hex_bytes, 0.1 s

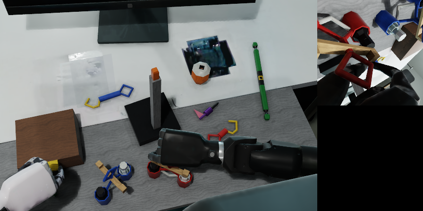R -10 781 296, -58 71 39, -81 -51 -29, 0, tips 3 97 170, 6 123 180, -7 91 119, -27 92 121, -46 95 119. L -259 752 237, -16 77 62, 97 0 24, 57, tips 13 93 165, 16 171 169, 22 103 108, 41 105 108, 58 110 104. Camera 868, 0 88 48, 100 0 0

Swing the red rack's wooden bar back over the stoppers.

7DF7F27F5800800800FFF800800800800800800800800800800800800800800800800800800800800800578800800800800800800800800800800800800800800800
